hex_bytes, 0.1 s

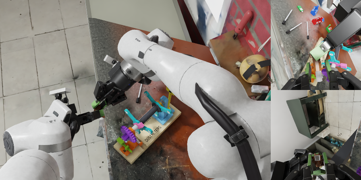R -132 979 522, -67 61 -43, 65 76 6, 27. L -134 984 491, 58 60 55, 76 -64 -10, 36. Camera 1208, 0 86 51, 100 0 0

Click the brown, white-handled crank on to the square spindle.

800800800800800800FFF7F580A7F2800800800FF2
